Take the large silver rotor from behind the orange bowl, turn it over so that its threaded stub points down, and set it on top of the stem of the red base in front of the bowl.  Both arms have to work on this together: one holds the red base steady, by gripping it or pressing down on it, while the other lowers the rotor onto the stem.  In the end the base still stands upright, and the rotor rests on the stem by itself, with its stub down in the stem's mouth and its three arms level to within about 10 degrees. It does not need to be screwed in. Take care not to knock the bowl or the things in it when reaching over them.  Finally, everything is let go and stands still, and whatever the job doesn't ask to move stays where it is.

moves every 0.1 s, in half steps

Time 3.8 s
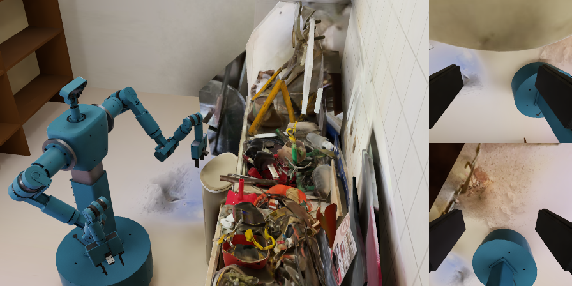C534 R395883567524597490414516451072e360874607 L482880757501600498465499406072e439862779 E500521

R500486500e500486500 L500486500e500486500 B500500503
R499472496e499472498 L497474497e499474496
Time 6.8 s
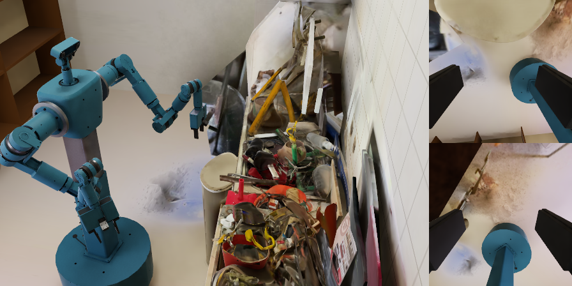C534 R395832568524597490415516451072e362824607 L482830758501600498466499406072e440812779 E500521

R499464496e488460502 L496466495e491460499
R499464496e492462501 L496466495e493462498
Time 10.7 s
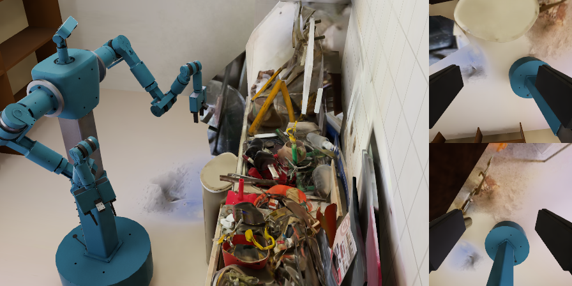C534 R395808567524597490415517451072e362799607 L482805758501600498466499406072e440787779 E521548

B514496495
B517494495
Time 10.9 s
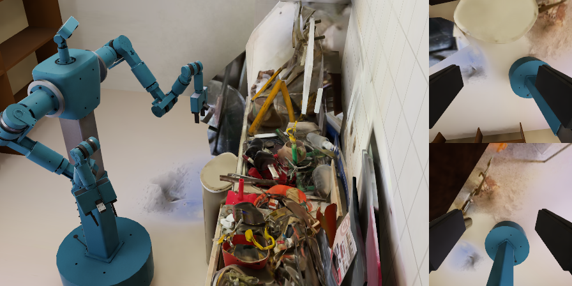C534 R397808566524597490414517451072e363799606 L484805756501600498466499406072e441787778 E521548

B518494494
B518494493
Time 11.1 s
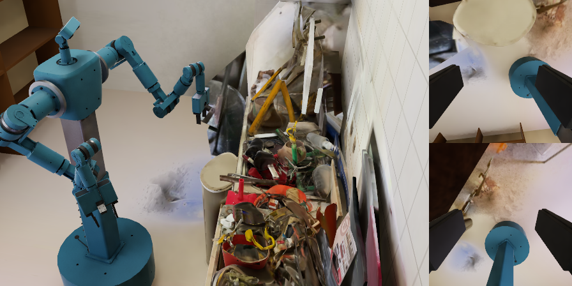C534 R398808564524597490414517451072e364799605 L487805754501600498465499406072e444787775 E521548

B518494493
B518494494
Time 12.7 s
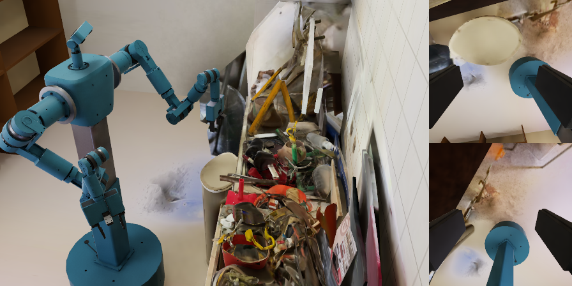C534 R407808549524597489412517456072e376799591 L505805734501600498460499408072e464787758 E521548

B518494494
B518494494
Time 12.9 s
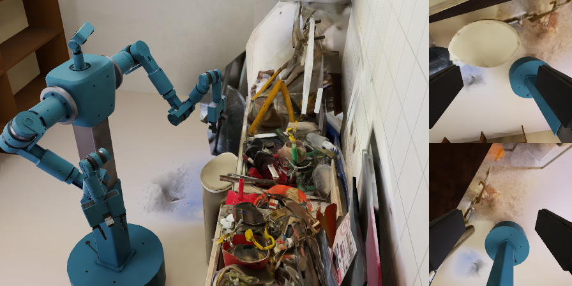C534 R409808547524597489412517456072e377799589 L508805732501600498460499408072e466787756 E521548

B518493493
B518493493
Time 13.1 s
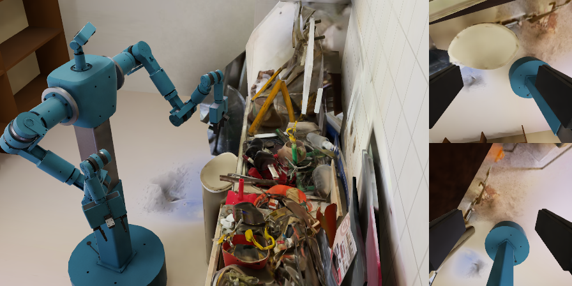C534 R410808545524597489411517457072e379799588 L510805729501600498459499409072e468787753 E521548

B518493493
B519494494
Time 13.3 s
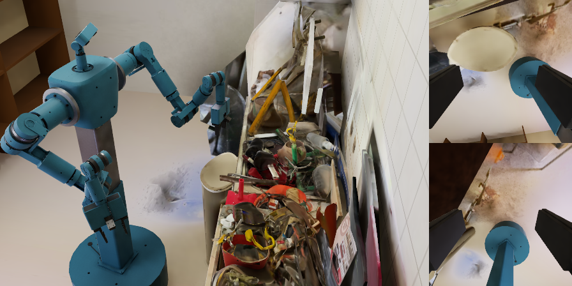C534 R411808543523597488411517457072e380799586 L512805726501600498459499409072e471787751 E521548

B519494494
B519494494
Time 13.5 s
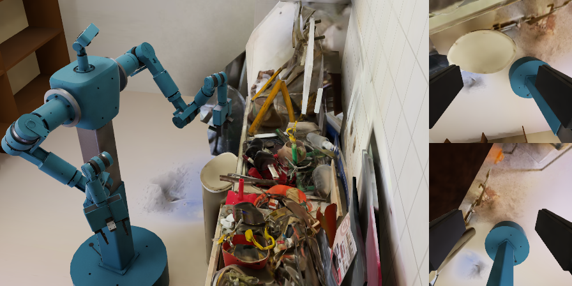C534 R412808541523597488411517458072e381799584 L514805724501600498458499409072e473787749 E521548

B518494494
B518494494
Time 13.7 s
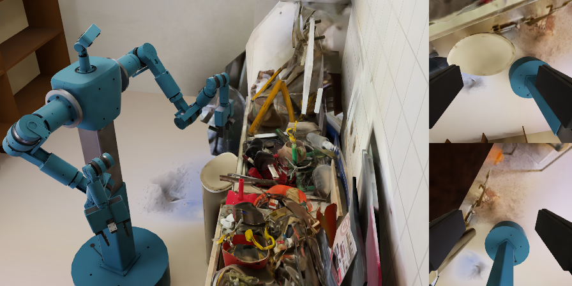C534 R413808539523597488411517458072e383799582 L517805721501600498458499409072e476787746 E521548

B518494493
B518494493
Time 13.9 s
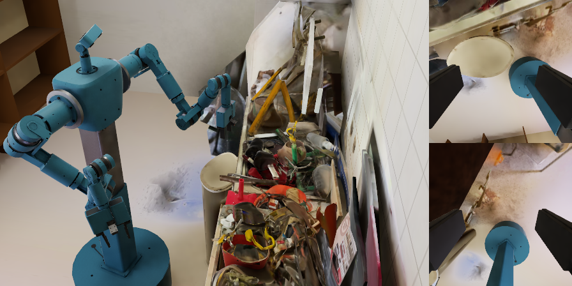C534 R414808538523597488410517459072e384799581 L519805719501600498457499410072e478787744 E521548

B518494493
B518494494
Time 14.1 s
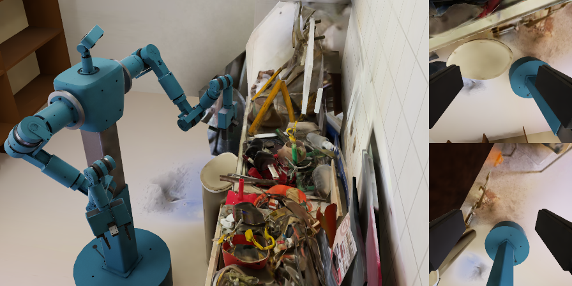C534 R415808536523597488410517460072e385799579 L521805716501600498457499410072e480787742 E521548

B518494494
B518494494
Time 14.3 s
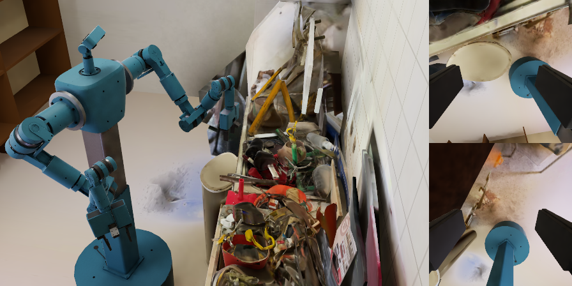C534 R416808534523597488410517460072e387799577 L523805714501600498456499410072e483787739 E521548

B518494494
B518494493
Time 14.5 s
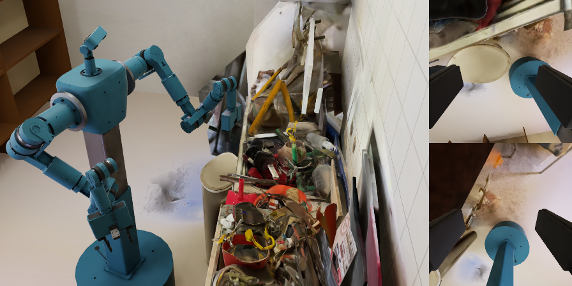C534 R417808532523597488410517461072e388799575 L525805711501600498455499410072e485787737 E521548

B518494493
B518494493
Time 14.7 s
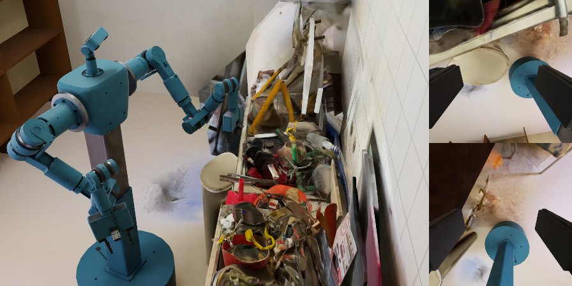C534 R418808530523597487409517461072e389799574 L527805708501600498455499411072e487787735 E521548

B518494494
B519494494
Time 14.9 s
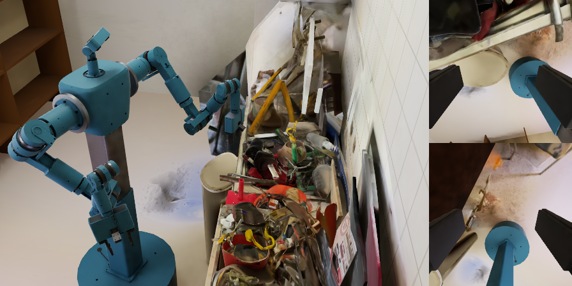C534 R419808528523597487409517462072e391799572 L529805706501600498454499411072e490787732 E521548

B519494494
B519493493
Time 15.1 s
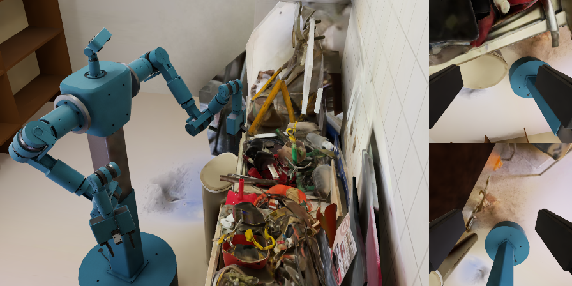C534 R420808526523597487409517462072e392799570 L532805703501600498454499411072e492787730 E521548

B518493493
B518494494
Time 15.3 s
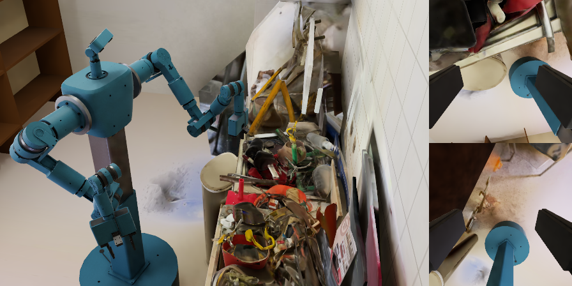C534 R421808524523597487409517463072e393799568 L534805700501600498453499412072e494787727 E521548

B518494494
B518494494
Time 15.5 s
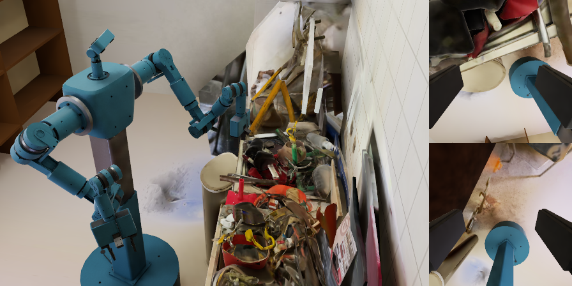C534 R422808522523597487408517463072e394799566 L536805698501600498453499412072e496787725 E521548

B518494493
B518494493
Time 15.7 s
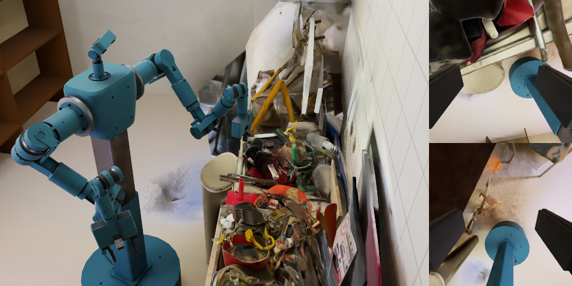C534 R423808520523597487408517464072e396799564 L538805695501600498452499412072e498787722 E521548

B518494494
B518494494
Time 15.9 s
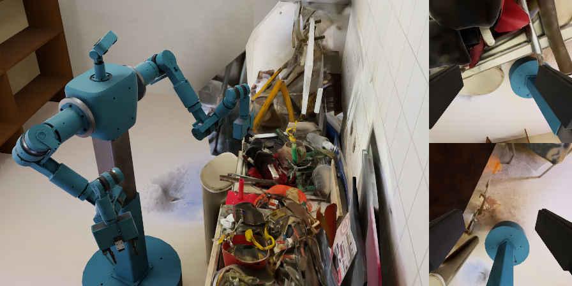C534 R424808518522597487408517465072e397799563 L540805692501600498452499412072e501787720 E521548

B518494494
B519494494
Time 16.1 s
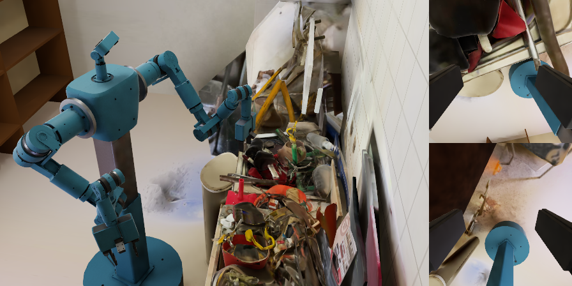C534 R425808516522597487408517465072e398799561 L542805690501600498451499413072e503787717 E521548

B519494493
B519494493
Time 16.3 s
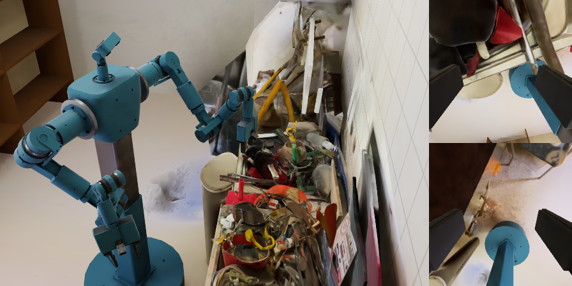C534 R426808514522597486408517466072e399799559 L544805687501600498451499413072e505787715 E521548

B518494493
B518494494
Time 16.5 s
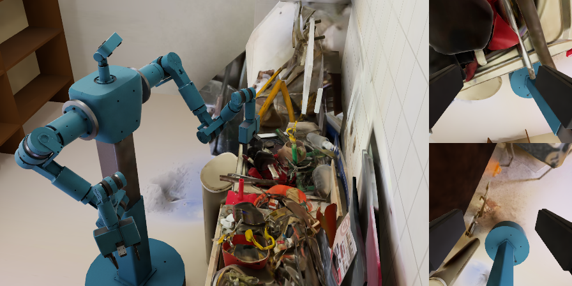C534 R427808512522597486407517466072e401799557 L546805684501600498450499413072e507787712 E521548

B518494494
B518494494
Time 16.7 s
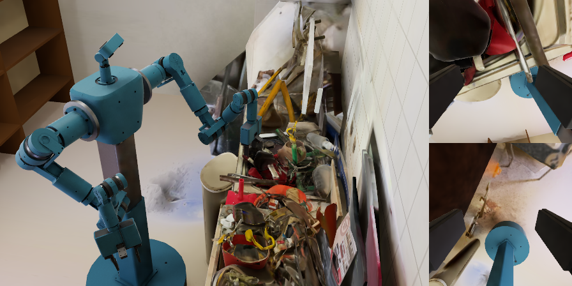C534 R428808510522597486407517467072e402799555 L548805681501600498450499414072e509787710 E521548

B518494494
B518494494
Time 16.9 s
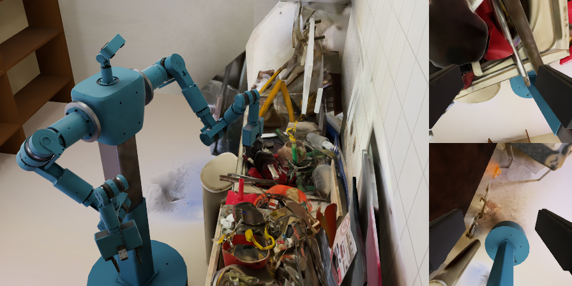C534 R429808508522597486407517467072e403799553 L550805679501600498449499414072e511787707 E521548

B518494493
B518494493
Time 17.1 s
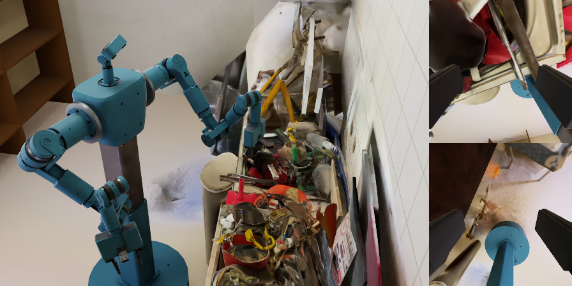C534 R430808506522597486407517468072e404799551 L552805676501600498448499414072e514787705 E521548

B518494493
B519494494
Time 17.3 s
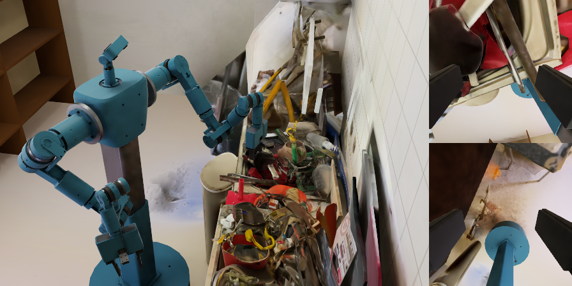C534 R431808504522597486406517469072e405799550 L554805673501600498448499415072e516787702 E521548

B519494494
B519494494
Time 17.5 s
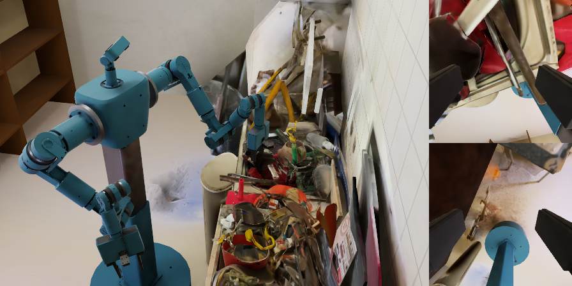C534 R432808502522597486406517469072e406799548 L555805670501600498447499415072e518787700 E521548

B518494493
B518494493
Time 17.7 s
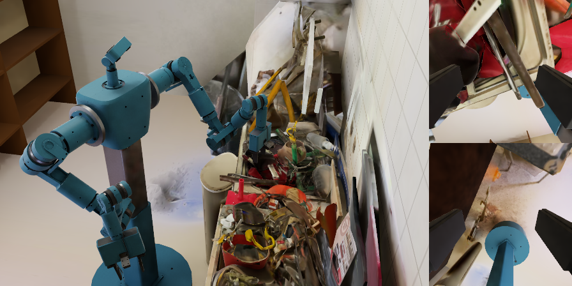C534 R432808500522597485406517470072e408799546 L557805667501600498447499415072e520787697 E521548

B518494494
B518494494
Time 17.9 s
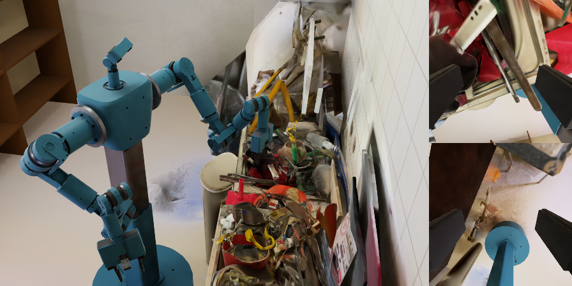C534 R433808498522597485406517470072e409799544 L559805664501600498446499416072e522787695 E521548

B518494494
B518494493
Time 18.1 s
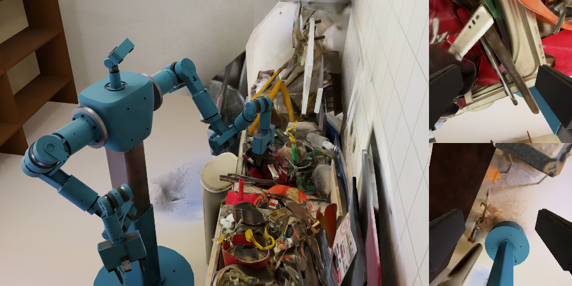C534 R434808495521597485406517471072e410799542 L561805662501600498446499416072e524787692 E521548

B518494494
B518494493
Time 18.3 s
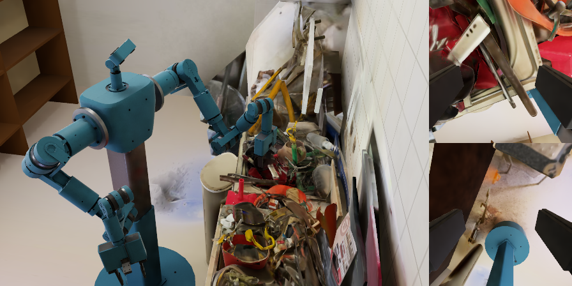C534 R435808493521597485406517471072e411799540 L563805659501600498445499416072e526787689 E521548

B519494493
B519494494
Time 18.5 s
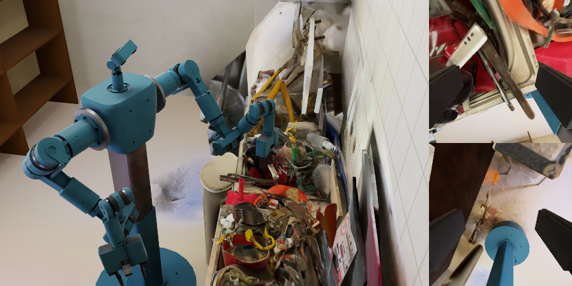C534 R436808491521597485405517472072e412799538 L565805656501600498445499417072e528787687 E521548

B514495495
B509497497
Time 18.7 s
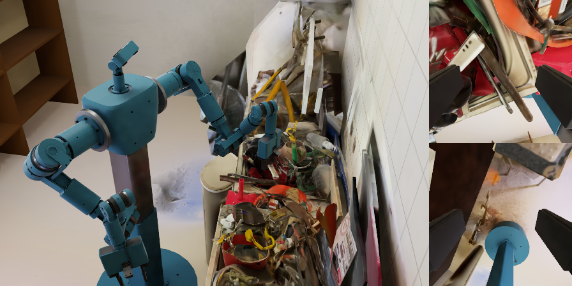C534 R436808490521597485405517473072e413799537 L566805653501600498444499417072e530787685 E521548

hold
hold
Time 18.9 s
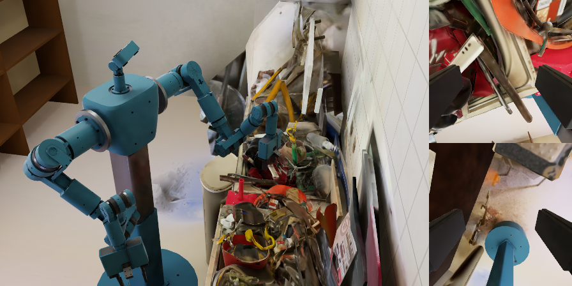C534 R437808489521597485405517473072e413799536 L567805653501600498444499417072e530787684 E521548

hold
hold
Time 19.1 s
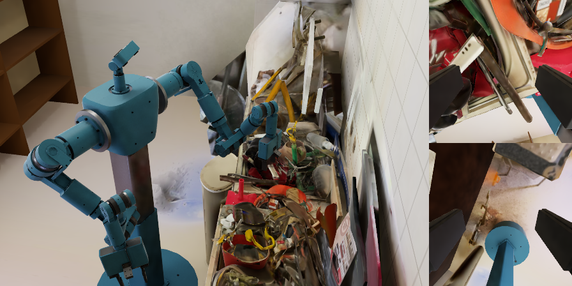C534 R437808489521597485405517473072e413799536 L567805653501600498444499417072e530787684 E521548

R510494508502500498460 L505498497500500498464
R522488516503500493460 L509498494500500498464
